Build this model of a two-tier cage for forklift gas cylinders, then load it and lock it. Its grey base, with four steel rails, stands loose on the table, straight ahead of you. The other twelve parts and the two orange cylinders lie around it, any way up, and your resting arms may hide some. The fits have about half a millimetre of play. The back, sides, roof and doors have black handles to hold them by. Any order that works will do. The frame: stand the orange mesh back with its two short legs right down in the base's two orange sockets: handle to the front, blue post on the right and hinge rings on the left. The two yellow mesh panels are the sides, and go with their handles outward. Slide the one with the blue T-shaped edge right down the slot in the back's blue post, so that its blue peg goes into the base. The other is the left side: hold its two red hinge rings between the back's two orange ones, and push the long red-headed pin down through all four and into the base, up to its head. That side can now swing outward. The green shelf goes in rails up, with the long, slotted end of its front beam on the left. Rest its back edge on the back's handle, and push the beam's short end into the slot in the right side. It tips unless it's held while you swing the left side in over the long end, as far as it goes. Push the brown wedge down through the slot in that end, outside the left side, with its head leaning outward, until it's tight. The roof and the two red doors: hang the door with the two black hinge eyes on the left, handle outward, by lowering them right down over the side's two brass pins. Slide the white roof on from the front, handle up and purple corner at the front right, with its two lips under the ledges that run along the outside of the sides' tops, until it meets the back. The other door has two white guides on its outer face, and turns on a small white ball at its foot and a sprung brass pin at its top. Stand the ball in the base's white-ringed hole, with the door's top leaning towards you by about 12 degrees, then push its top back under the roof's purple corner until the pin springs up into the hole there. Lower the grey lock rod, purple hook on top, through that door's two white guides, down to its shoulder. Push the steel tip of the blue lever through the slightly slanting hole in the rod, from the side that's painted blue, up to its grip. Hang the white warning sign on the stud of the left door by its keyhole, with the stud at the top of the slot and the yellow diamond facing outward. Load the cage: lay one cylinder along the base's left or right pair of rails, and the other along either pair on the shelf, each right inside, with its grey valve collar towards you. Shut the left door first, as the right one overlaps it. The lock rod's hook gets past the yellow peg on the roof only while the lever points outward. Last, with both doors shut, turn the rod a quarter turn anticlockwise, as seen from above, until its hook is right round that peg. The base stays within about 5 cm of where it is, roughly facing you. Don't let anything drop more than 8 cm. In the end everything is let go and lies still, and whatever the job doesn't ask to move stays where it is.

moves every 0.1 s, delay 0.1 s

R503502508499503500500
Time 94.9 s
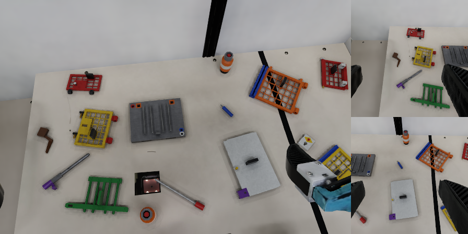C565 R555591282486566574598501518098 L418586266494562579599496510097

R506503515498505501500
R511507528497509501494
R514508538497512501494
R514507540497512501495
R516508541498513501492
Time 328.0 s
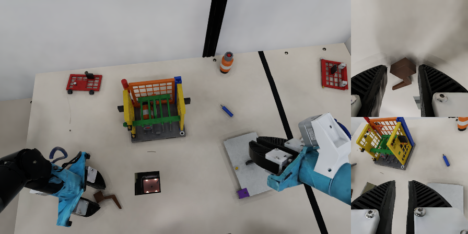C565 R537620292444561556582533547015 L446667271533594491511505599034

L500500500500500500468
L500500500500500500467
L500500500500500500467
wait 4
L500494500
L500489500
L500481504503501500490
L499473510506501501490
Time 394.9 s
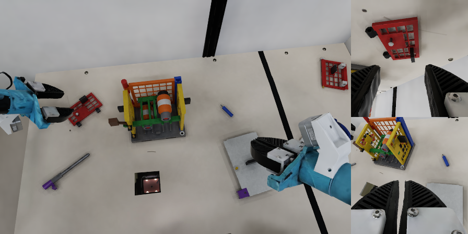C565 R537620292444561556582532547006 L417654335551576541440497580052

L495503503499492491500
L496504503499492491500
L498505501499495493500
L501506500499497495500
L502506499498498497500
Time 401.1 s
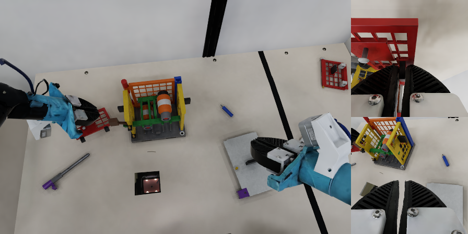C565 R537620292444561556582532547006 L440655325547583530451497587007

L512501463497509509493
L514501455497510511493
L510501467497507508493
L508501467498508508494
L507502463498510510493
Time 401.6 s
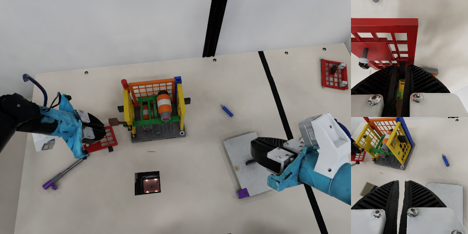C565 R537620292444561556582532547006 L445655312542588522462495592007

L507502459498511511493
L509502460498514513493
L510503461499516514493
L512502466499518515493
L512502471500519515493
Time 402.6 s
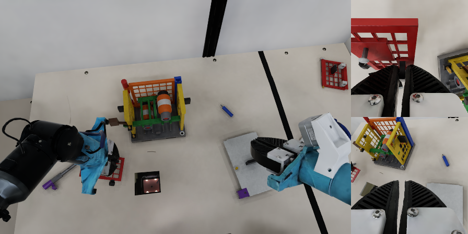C565 R537620292444561556582532547006 L457653291515598512514486598007

L504491486505519516493
L504489489507519515493
L504487491508519515493
L504485493509518515493
L504484494509518516493
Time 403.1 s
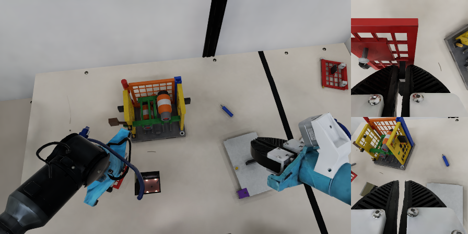C565 R537620292444561556582532547006 L461649286500598518544484588007

L505482495510517515493
L506480497511517514493
L507478499513517514493
L507477501514516514494
L507483510515516514494
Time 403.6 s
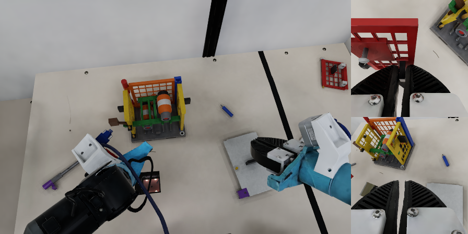C565 R537620292444561556582532547006 L466643284489593534569483570007

L506490518515516513493
L507499526515516513493
L508508531514517514493
L512515531513518514493
L514517529512520514493
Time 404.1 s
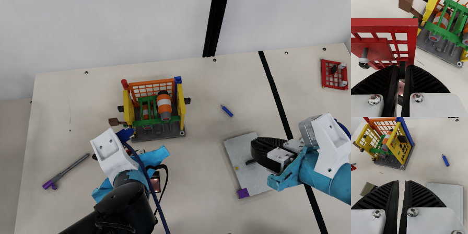C565 R537620292444561556582532547006 L470640292484582555586485549007

L518518524511521513493
L520518521510522513493
L519519519508520512493
L516518518506517510493
L510514513503512507493
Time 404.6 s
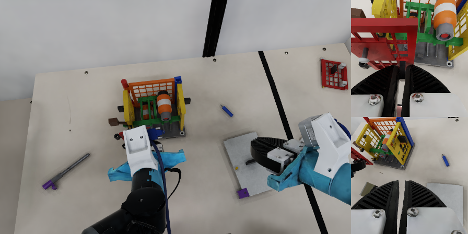C565 R537620292444561556582532547006 L480646302491571570598495518007

L504511512502507505494
L499510513501504504493
L497509513501503504493
L497507513501502503493
L498505512501502502493
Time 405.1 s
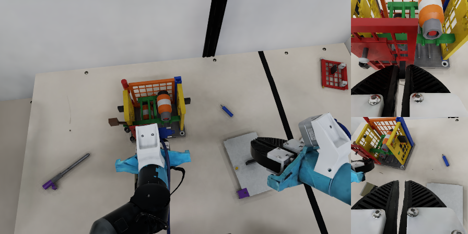C565 R537620292444561556582532547006 L482649305493570571599498511007

L498504512
L498503512
L497503512
L497502509
L498502506
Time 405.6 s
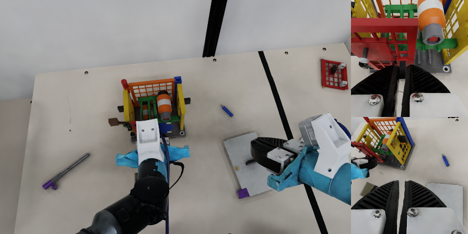C565 R537620292444561556582532547006 L482651308494570572599498510007

L498501504
L498501504
L498501504
L498501504
L498501503
L499501502
hold
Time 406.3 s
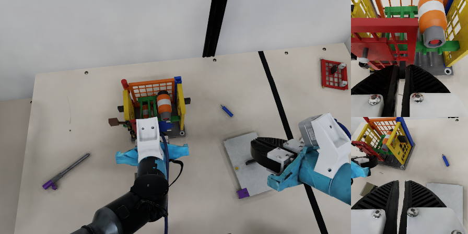C565 R537620292444561556582532547006 L481651310494569572600499510007

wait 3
L500501500
L499502499
L499504499
L499505499
L499507499
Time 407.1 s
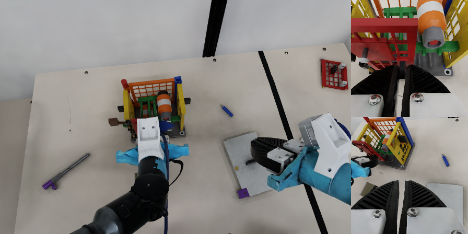C565 R537620292444561556582532547006 L481651310494569572600499509007

L498509498
L498510498
L498510498499501501493
L497510498
L497509498
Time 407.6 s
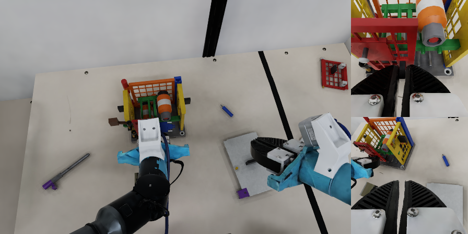C565 R537620292444561556582532547006 L482653310494569572600499509007

L496509498
L496509498
L496509498
L496508498
L496508498
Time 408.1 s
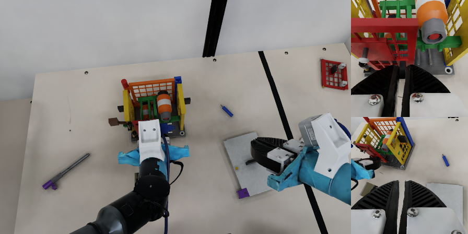C565 R537620292444561556582532547006 L482654310495568573600498509007

L496508497
L496508497
L496508497
L496507498
L496507498
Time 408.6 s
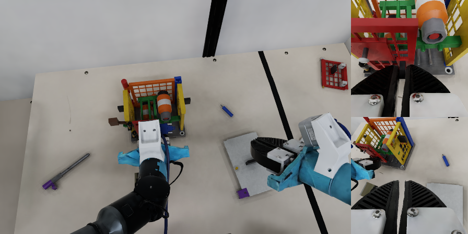C565 R537620292444561556582532547006 L482654310495568573600499508007

L497507498
L497507498
L498504498500500501494
L499502499
L501498499
L502495500500500499494
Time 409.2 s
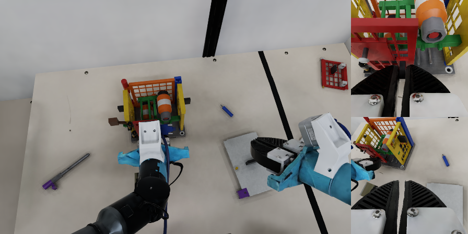C565 R537620292444561556582532547006 L482655310495568573600499507007

L502493500
L502492500
L502492500
L502492501
L501492501
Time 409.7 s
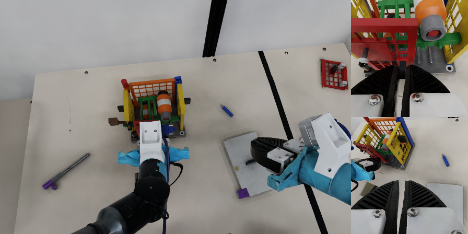C565 R537620292444561556582532547006 L482655310495568573600501506007

L499492501
L498494501501498499494
L496495500500498500494
L496496499
L496496499
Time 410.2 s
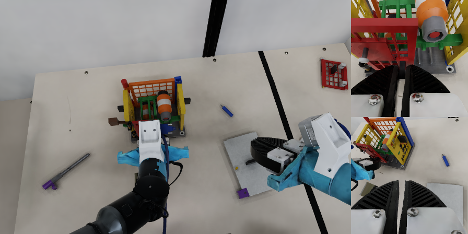C565 R537620292444561556582532547006 L482655310495569572600500507007

L496496499
L496496499
L496496499
L496496499
L496496499
L496497499
L497498500
L498499500
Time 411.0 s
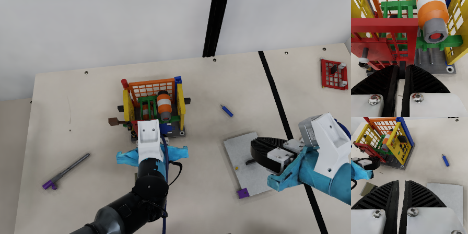C565 R537620292444561556582532547006 L481654310495569573600500508007

hold
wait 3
L501501500
L501503499
L502504499
L503506499499501500494
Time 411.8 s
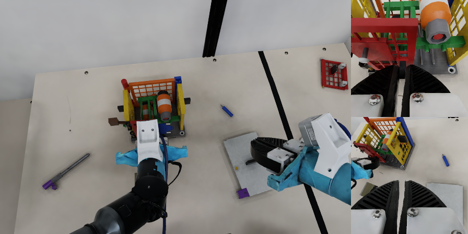C565 R537620292444561556582532547006 L481654310494569573600500509007

L502507499
L502509500
L502509500
L503509500
L504509499
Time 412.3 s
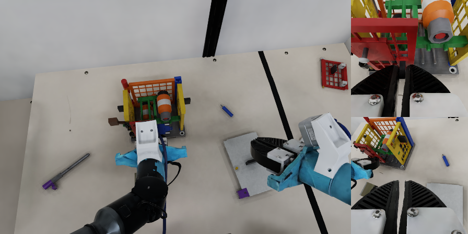C565 R537620292444561556582532547006 L480654310493568573600499510007

L504508499
L504508499
L504508499
L504508499
L503506500
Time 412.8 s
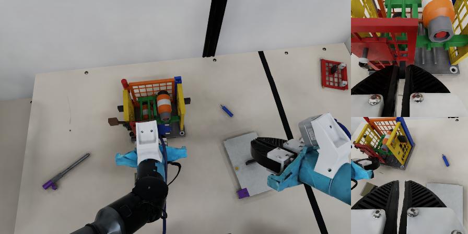C565 R537620292444561556582532547006 L480655310493569573600500509007

L502505500
L501502500
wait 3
L500501501
L498503501
L499505501
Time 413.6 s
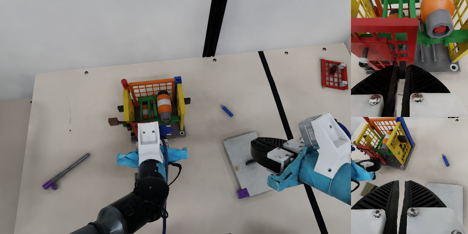C565 R537620292444561556582532547006 L481657310494569572600500508007

L499507501
L499506501
L499504501
L499504500
L499504500
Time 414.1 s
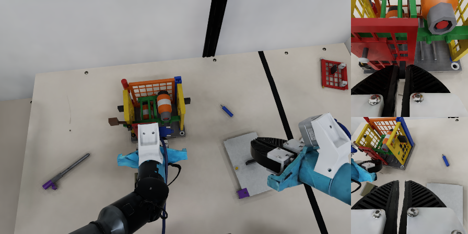C565 R537620292444561556582532547006 L481658310495569572600500508007

L499503500
L499503500
L499503500
L499503500
L499503500
L499503500
L499503500
L500502500
L501501500500498500494
L501500500
L501499501500497500494
L501499502500496500494
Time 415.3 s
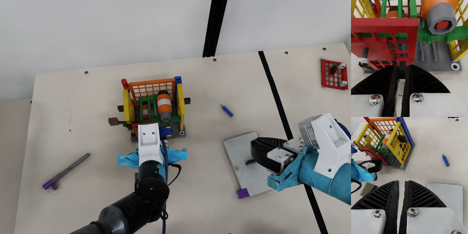C565 R537620292444561556582532547006 L481658310494568573600500508007

L501499502500496500494
L501499501
hold
L501499500500499500514
L501499500500499500514
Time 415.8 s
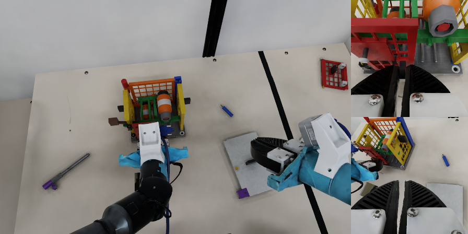C565 R537620292444561556582532547006 L481659310492568572599500511008

L501499501500499500511
L501494501
L501492502
L500494502
L499494501
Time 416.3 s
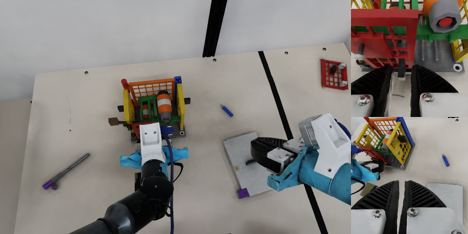C565 R537620292444561556582532547006 L481660310492569572599500512019

L499495501
L499496501
L499497500
L500497500
hold
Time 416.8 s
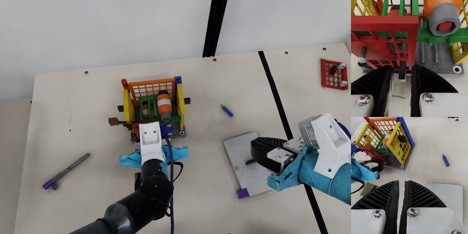C565 R537620292444561556582532547006 L481659311491569572599500512019

hold
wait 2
R503504500498501500500 L500498495
R504508500495502499500 L501496490
R510517499490506499506 L497492481499499501500
R515524498485510498506 L493491473
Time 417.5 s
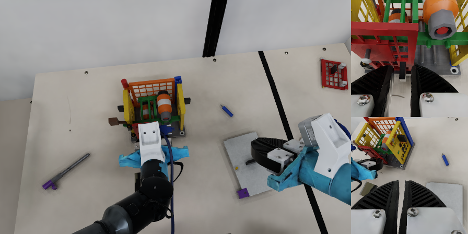C565 R538621292444562556583533546006 L481657310491568573599499513019

R519527499484512497510 L478491475496497504500
R521528500483513496507 L466492480494495505500
R519523501486511497505 L465495486494494505500
R518521501488511496508 L462497487492494505500
R519519502489511496508 L458498488491494506500
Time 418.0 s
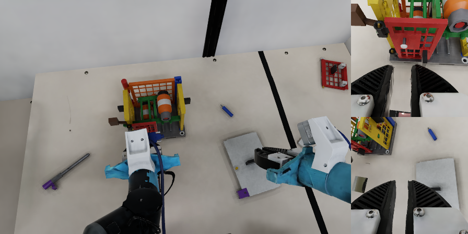C565 R544630290454574548589538526016 L473651302486571569598503517019

R520519502489512496505 L454498487490494506500
R515513503492509497500 L467500490493496505500
R516512503493509496508 L468501486492496504500
R518513503492510495508 L466501482490496503500
R521516503491512494505 L461500478488496503500
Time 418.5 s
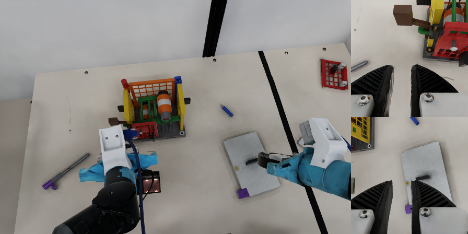C565 R549637289463582543592537510024 L459648298477577560597509524019

R516511504494509495500 L470502483491497503500
R518511504495509495508 L472503480490498502500
R520512504494510494508 L471503475488498500500
R523514504493512494506 L469502470486498500500
R525515504492515493509 L468503465484499498500
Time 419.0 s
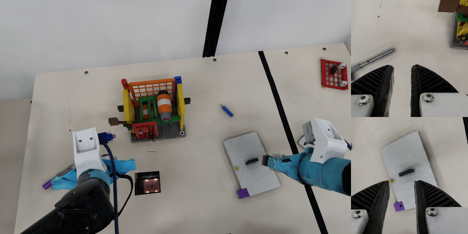C565 R555643289473589537595531493031 L446647290474584548595514527019

R528514505493516491509 L471504462483500497500
R525512506495514492506 L477505465485501496500
R529511508495516490510 L482507467485503494500
R533512509495517489509 L484508468485504491500
R537512512497520487514 L489508471486507488500
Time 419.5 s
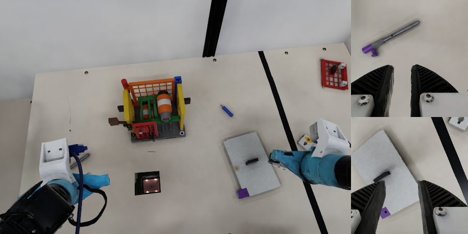C565 R564649289489595530594520471043 L436646276480593530596512525019

R538511514499521486510 L494507474488508485500
R536508518502520486514 L499504480493509484500
R535506520503520486510 L503501484496509483500
R532503523506518487515 L506497491501510483500
R529501526508517488511 L508494495504510482500
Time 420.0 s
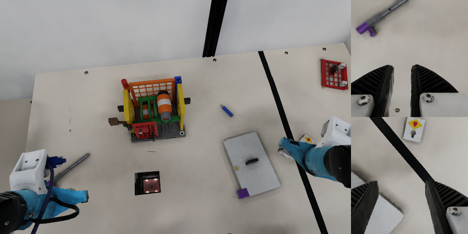C565 R578654293515595527584502445063 L433646267503598519599494515019

R524499528510515489514 L508490500508510483500
R520498529511513490510 L508486504511509484500
R515497526509509492509 L507483508515509486500
R510497522508506494505 L505480511518508488500
R506497515505502497500 L502478514520507491500
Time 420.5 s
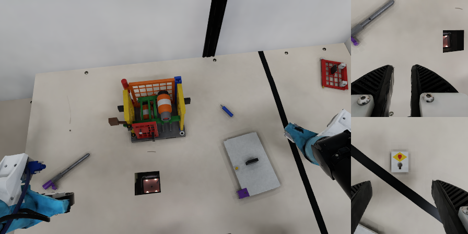C565 R587655301533589531571498429079 L435640268527591531596471500019

R503498510503500498500 L500476516522506493500
R501498507 L497475517522505495500
R501499506 L495477516520503497500
R501499506 L496483513516502499500
R501499506 L496487510513501500500
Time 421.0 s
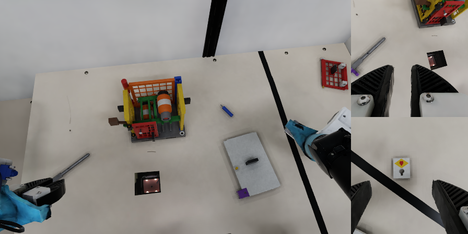C565 R587654303535588533570499428079 L434629274537576554593467483019

R501499505 L495489508511500500500
R500499503 L494491508509499500500
L495492507508499500500
L497494506506499499500
L498497505505499499500
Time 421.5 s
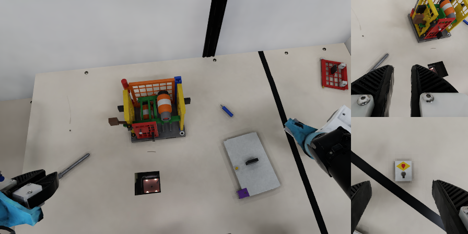C565 R588654304536587534570499429079 L432624277537568564593471477019

L497497504504499499500
L496496504505499500500
L496496505505499500500
L498498504503499499500
L499501502
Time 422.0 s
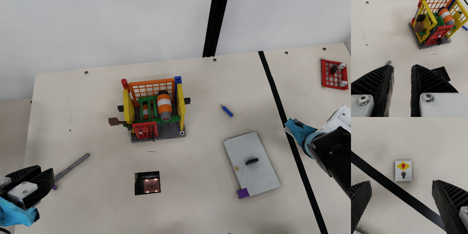C565 R588654304536587534570499429079 L431621278536564568593474475019

L499502501
L499503501
L500503501
L500503501
L500502501
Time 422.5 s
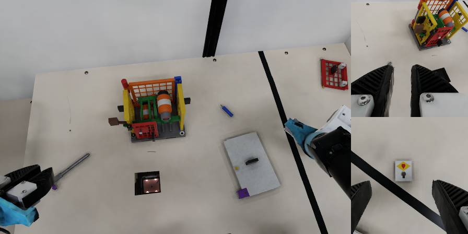C565 R588654304536587534570499429079 L431621279536563569593474475019

L499501501
L499501501
hold
hold
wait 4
R503504502500500500494
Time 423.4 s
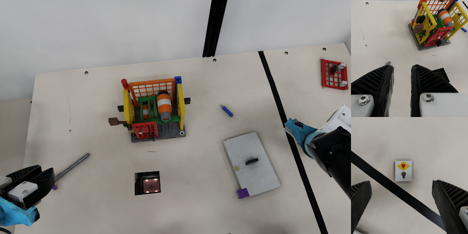C565 R588654304536587534570499429079 L431621279536563569593473475019

R505508503500501500494
R508516506500500500478
R510521507500500500481
R508518504500500500489
R508517503499500500490
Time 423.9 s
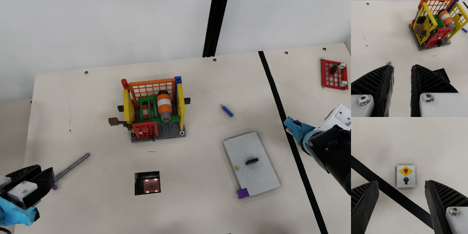C565 R589659307535587535571499429060 L431621279536563569593473476019

R508516502499501500490
R508517502499501500494
R506513500
R505511499
R505510498
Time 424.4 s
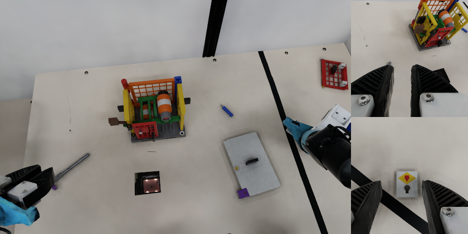C565 R591664310535587535571500430052 L431621279536563569593473476019

R506511498
R506511498
R505509497
R504508497
R504508496
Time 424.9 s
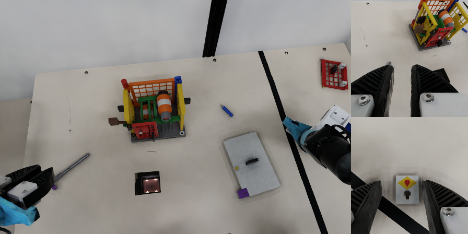C565 R592667311535587535571500430052 L431621279536563569593473476019

R504507496
R503505495
R503504494
R503503494
R503503494
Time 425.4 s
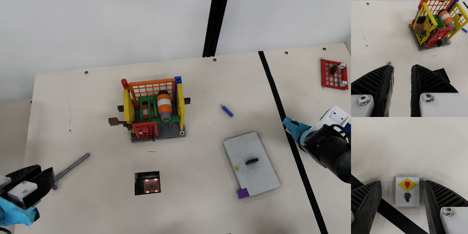C565 R593668311535586536571500430052 L431621279536563569593473476019

R502503494
R502503495
R501502497
hold
hold
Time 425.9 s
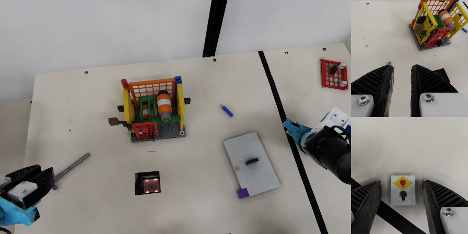C565 R593668310536587534570499429052 L431621279536563569593473476019

hold
R500500500500500500460
R500500500500500500460
R500500500500500500461
R500500500500500500469
R500500500500500500469
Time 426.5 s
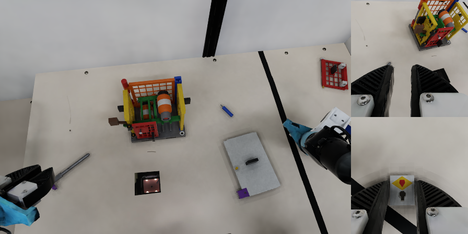C565 R593668310536587534571499429031 L431621279536563569593473476019

R500500500500500500469
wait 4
R500494500
R500488500
R496480502499497499490
R493472505499494498490
R486474508497488495490
R480480510496483493490
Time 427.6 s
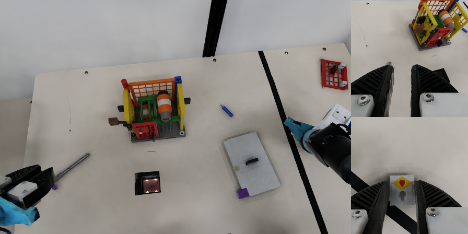C565 R592664310535587534573497432031 L431621279536563569593473476019

R476486511494480492490
R475489511494478491490
R474489511494477491490
R473490511494477491490
R473490510494477490490
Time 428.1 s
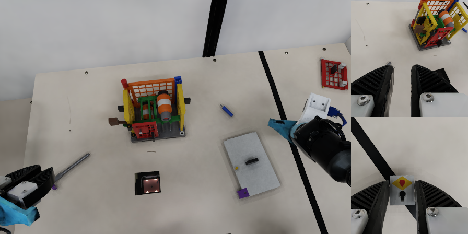C565 R581660314534587537590482459031 L431621279536563569593473476019

R473491510494477489490
R473492508494477489490
R473492508494477489490
R472491507494477488490
R472491507494477488490
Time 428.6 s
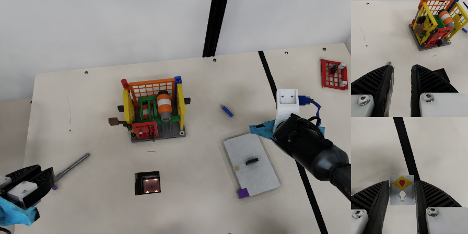C565 R571658316533585540594469488031 L431621279536563569593473476019

R471491506495477488490
R471490505495478488490
R471490504495478488490
R471490503495478488490
R471490502496477488490
